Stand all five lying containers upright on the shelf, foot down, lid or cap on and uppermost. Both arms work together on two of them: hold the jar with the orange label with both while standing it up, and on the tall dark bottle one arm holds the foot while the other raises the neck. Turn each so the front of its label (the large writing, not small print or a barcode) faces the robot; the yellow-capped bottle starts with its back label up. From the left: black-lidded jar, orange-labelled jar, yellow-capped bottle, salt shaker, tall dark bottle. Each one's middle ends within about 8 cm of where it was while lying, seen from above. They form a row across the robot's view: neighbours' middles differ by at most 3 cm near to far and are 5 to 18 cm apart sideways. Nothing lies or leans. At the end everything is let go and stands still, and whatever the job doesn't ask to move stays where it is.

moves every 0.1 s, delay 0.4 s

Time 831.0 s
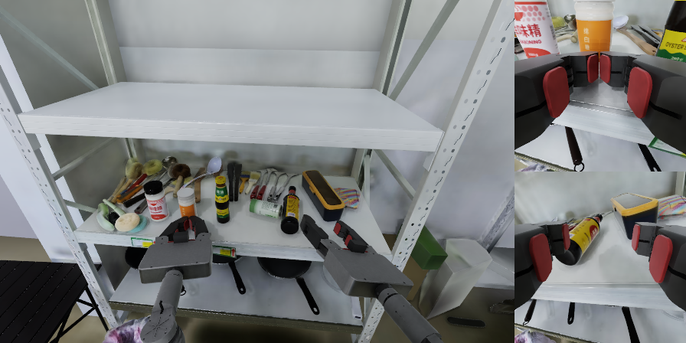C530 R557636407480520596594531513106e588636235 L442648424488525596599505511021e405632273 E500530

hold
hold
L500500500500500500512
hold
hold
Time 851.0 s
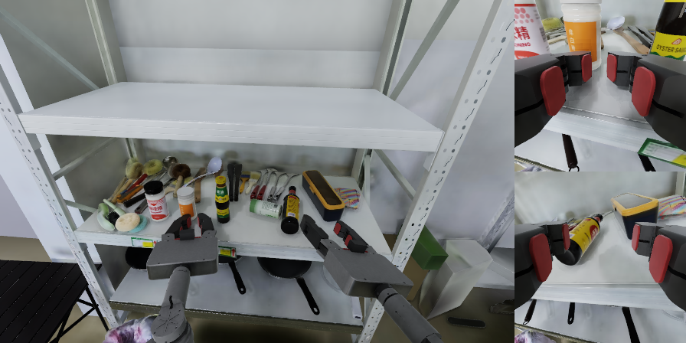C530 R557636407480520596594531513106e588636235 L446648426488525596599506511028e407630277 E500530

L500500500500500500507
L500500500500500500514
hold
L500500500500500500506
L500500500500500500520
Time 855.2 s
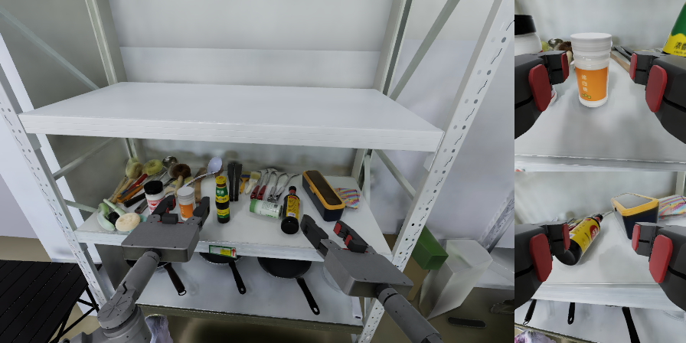C530 R557636407480520596594531513106e588636235 L441633434506516598600505493106e387630277 E500530

L500500500500500500460
L500500500500500500460
L500499500500500500460
L500500500500500500460
L500500500500500500476
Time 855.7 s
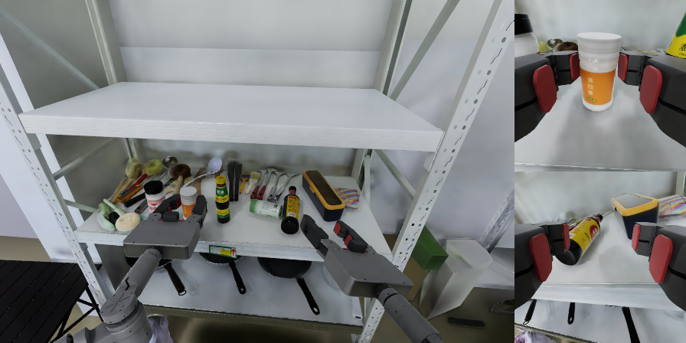C530 R557636407480520596594531513106e588636235 L441634436506516598600505493068e387629278 E500530

L500499500501500500485
L500500500500500500485
L500500500500500500485
L500495500
L500487500
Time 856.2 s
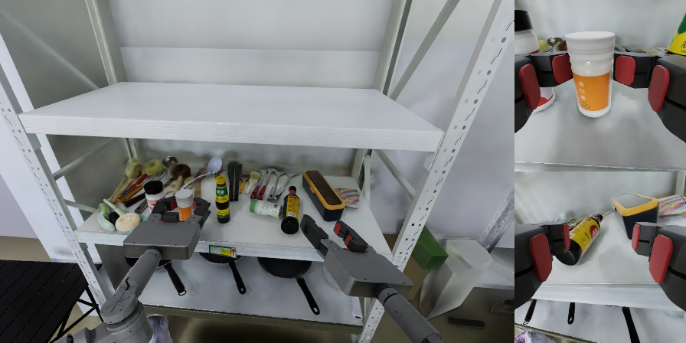C530 R557636407480520596594531513106e588636235 L441634436506517598600505493028e387629278 E500530

L500485500
L500489500
L500496500
hold
hold
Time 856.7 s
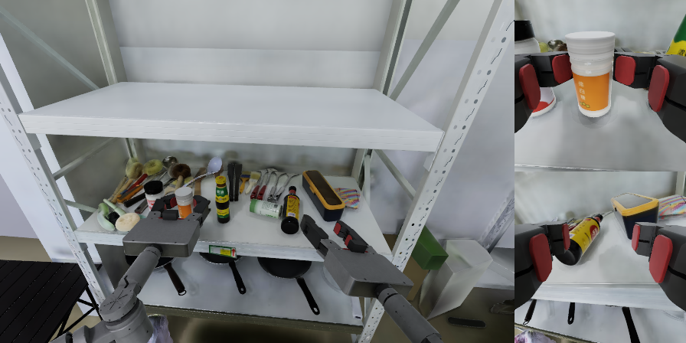C530 R557636407480520596594531513106e588636235 L441631436506516598600505493028e388629279 E500530

hold
L498501501500493500490
L496503503499487501490
L497500502499489500490
L499499502500491500490
L498502502500491501490
L498501501500491500490
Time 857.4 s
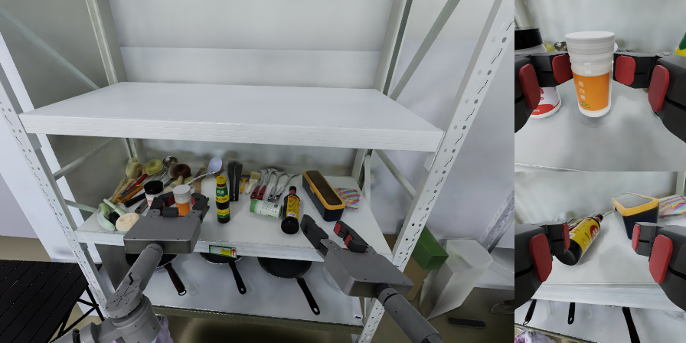C530 R557636407480520596594531513106e588636235 L440630436499517599600506500028e392628280 E500530

L498501501500492500490e519489514
L499500501500494500490e510489515
L498500501500495500490
L499502501500495500490
L500503501500495500490
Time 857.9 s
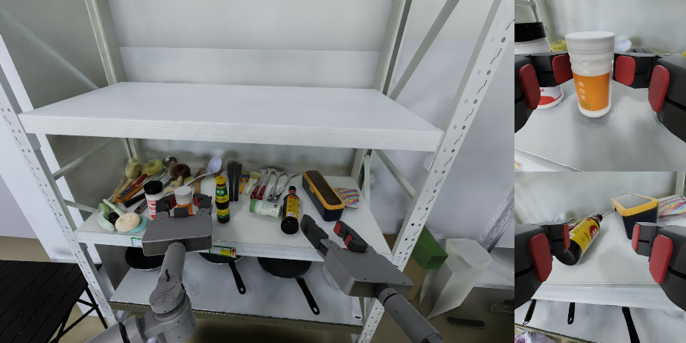C530 R557636407480520596594531513106e588636235 L439632437483518597598506516028e409626284 E500530

L500502501500495500490
L500502501500495500490e510488512
L499502501500495500490e509487513
L498502501500495501490
L499502501500496501490
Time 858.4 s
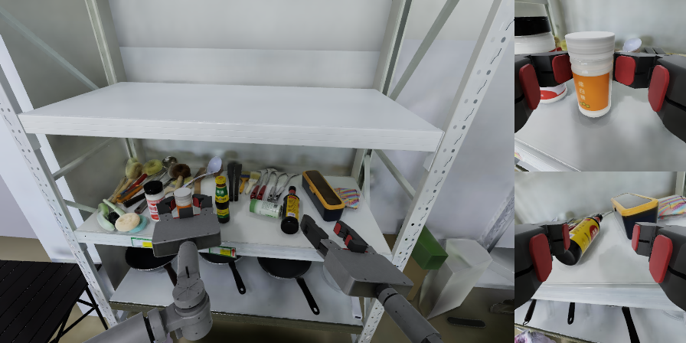C530 R557636407480520596594531513106e588636235 L438633437474518595597507525028e415622289 E500530

L501500501500498500540
L501500500500500499540
L500500500500500500540
L500500500500500500540
L500500500500500500540
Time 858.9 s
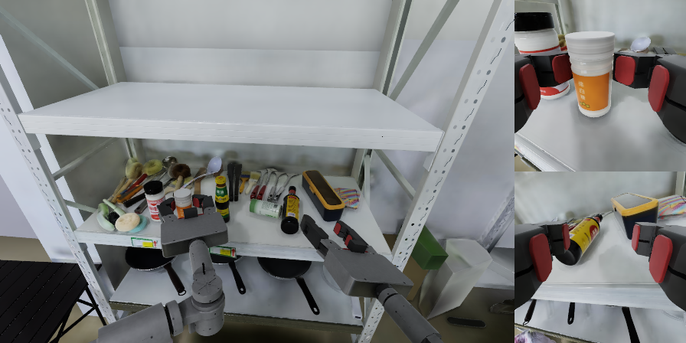C530 R557636407480520596594531513106e588636235 L438635438466518592594508533028e422616294 E500530

L500500500500500500526
L500500500500500500509
L500500500500500500509
hold
hold
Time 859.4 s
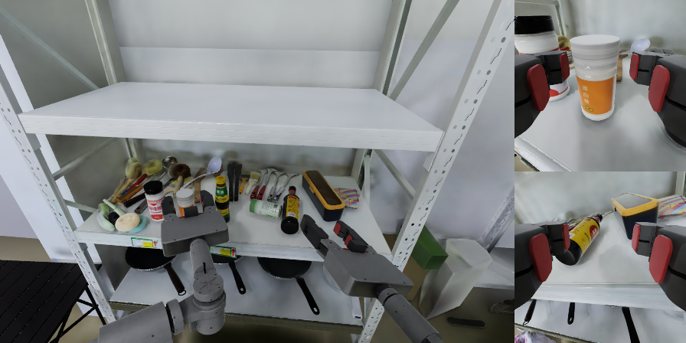C530 R557636407480520596594531513106e588636235 L438633438466518592594508534100e422616294 E500530

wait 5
L505498488e500506493
L513494462500501501500e500518479
L514494441e500526467
L508498448499499499500e501521471
L502501475e502509486
L499501495
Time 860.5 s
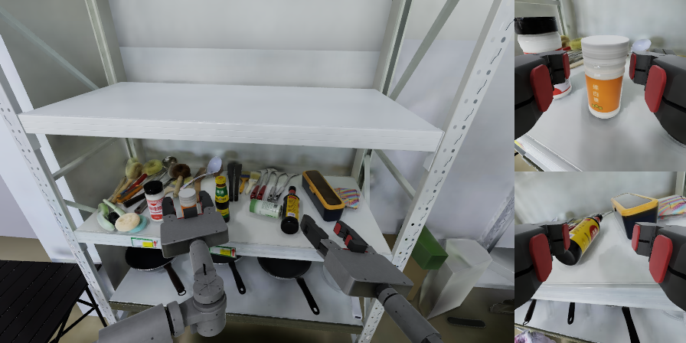C530 R557636407480520596594531513106e588636235 L439633434465518592594508534106e422617292 E500530

hold
hold
hold
L501499500499501499500e498500501
L505498499497501496500e500497505
